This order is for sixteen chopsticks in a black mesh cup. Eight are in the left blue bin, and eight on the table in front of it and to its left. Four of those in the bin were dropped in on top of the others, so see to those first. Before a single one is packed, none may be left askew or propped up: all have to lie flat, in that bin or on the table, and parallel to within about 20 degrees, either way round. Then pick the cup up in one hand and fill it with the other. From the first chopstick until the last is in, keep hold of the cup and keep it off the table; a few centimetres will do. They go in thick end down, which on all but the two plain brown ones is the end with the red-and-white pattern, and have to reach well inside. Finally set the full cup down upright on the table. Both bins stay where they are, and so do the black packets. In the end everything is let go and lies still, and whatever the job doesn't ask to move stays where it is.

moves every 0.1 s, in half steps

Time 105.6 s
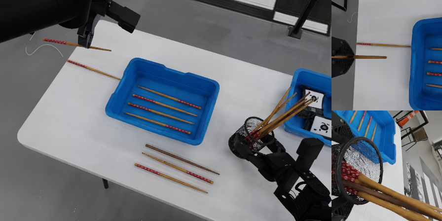C562 R565687327466541585591536520086e575653189 L449658384474596507471499404006e426576306

L620450446484486450495
L619456444484486450495
L621460441484486450495
L621462443484486450495
L617466442483486454495
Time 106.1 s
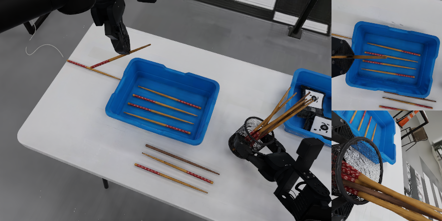C562 R565687327466541585591536520086e575653189 L478649370515598492483495402006e422574305

L617466440484486458495e487526496
L616466438489486464495e494526499
L618466438490486469495
L618464438493488477495
L620464437496488482495
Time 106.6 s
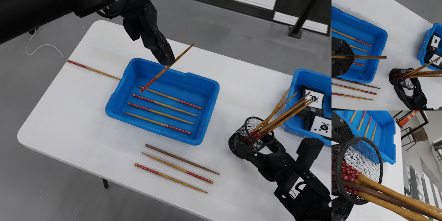C562 R565687327466541585591536520086e575653189 L509640355546588487495488401006e422578305

L619464434498488490495
L620464435499488494495
L622462435502490498495e588520521
L618464436502488502495e605520518
L623462433500488502495
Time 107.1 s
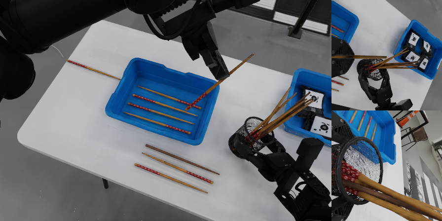C562 R565687327466541585591536520086e575653189 L542631337550587495509489401006e445581310

L618462438501488504495
L625468441500488502495
L624474457503484504495
L624508486502486498495
L620536511498486492495e580488472
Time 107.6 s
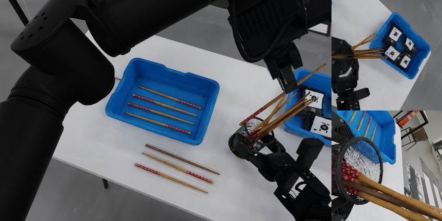C562 R565687327466541585591536520086e575653189 L575628327551586502521490403006e475579306

L596554530498488490495e555494479
L574558542500490492495
L544544536501492494495
L527532515499496496495
L512514508
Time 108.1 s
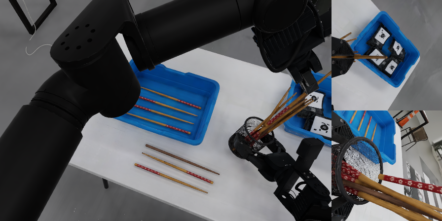C562 R565687327466541585591536520086e575653189 L590638334556582505527487404006e484580302

L503506504
hold
hold
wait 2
L491520496
L484542491
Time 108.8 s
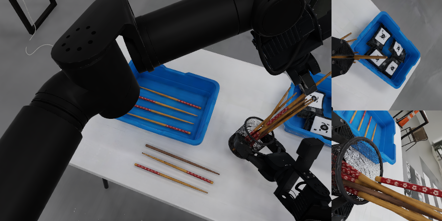C562 R565687327466541585591536520086e575653189 L590641334556582506527488404006e483582303

L473570485
L469580480
L467580478
L471574477
L478554484
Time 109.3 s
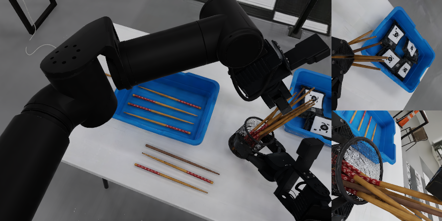C562 R565687327466541585591536520086e575653189 L583657330557582506527488405006e474594305

L486538489
L495516495500502500514
L497506496500502500512
L498502498500500500509
hold
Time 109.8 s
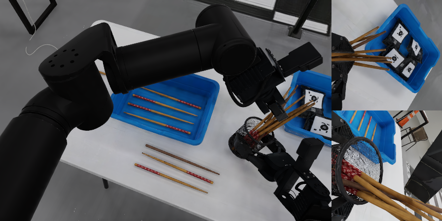C562 R565687327466541585591536520086e575653189 L581662329556582505526488404016e472597306

hold
hold
hold
L484482501500502502500
L470464502503504505500
L430464526507508517500
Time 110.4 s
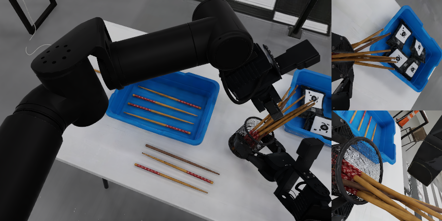C562 R565687327466541585591536520086e575653189 L576659329553585504524489404016e469594307

L396474543509514527500
L376498565513514534500
L377516567514516538500
L377526567514516538500
L375526570514514538500
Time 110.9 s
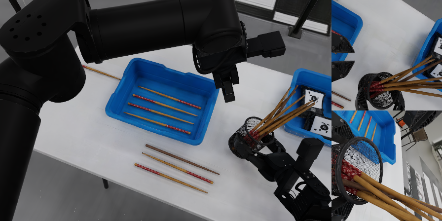C562 R565687327466541585591536520086e575653189 L548661342528596506512502401016e464582309

L373526568511514536500
L373526568511516535500
L371526570510516531500
L370526566509516527500
L370526566507516525500
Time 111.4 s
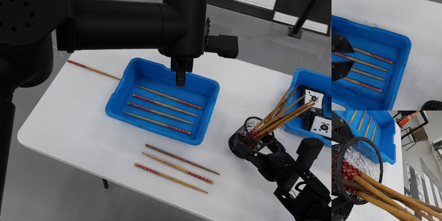C562 R565687327466541585591536520086e575653189 L516668359502599512495512401016e457574310

L372526564505514524500
L372526566504514520500
L370526566503514516500
L368526567503514514500e441516500
L370526566502514512500e444524497
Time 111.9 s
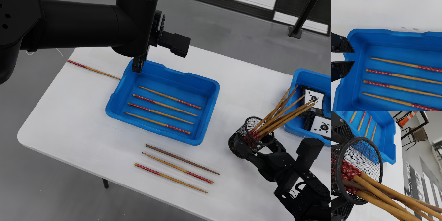C562 R565687327466541585591536520086e575653189 L484675376488598517477514404016e444574310

L373540560500512512500
L375550557501514516500
L407570543501512516500
L434586529501510516500
L470572514502508512500
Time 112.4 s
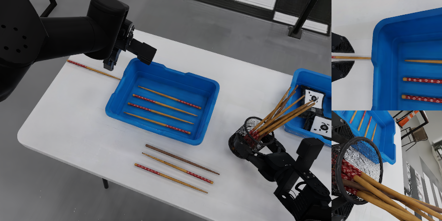C562 R565687327466541585591536520086e575653189 L458692389478595520463511408016e441585310

L485548505502504508500
L495520503
L498506502
hold
hold
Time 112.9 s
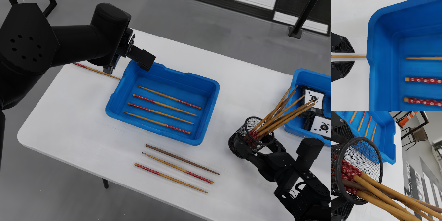C562 R565687327466541585591536520086e575653189 L457696390476595521461511408016e444590310

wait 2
L496516503
L493532505
L491542506
L491544508
L491538506
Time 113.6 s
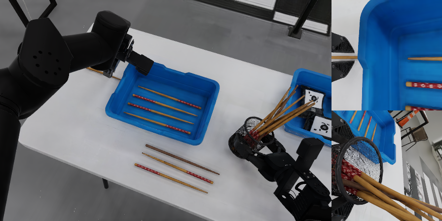C562 R565687327466541585591536520086e575653189 L456703392476595522461511409016e447597309

L493530504
L497518505
L498510502
L500504500500498500484
L500502500500498500484
